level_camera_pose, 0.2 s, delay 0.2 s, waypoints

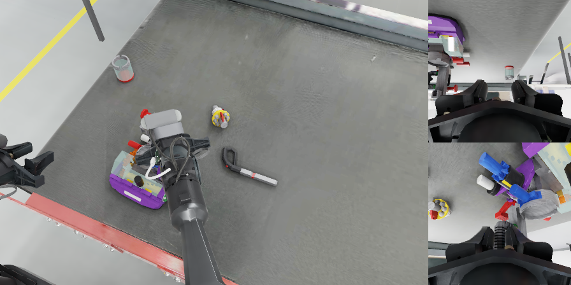R -103 636 361, -21 70 69, -96 0 -29, 14. L -385 587 307, 32 58 75, -92 1 38, 35. Camera 760, 0 87 49, 100 0 0
R474659340479570569404500471014 L404647327532558575408501538035

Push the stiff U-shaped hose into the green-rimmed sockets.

R475659341479569569404500471032 L404647327532557575408501539036
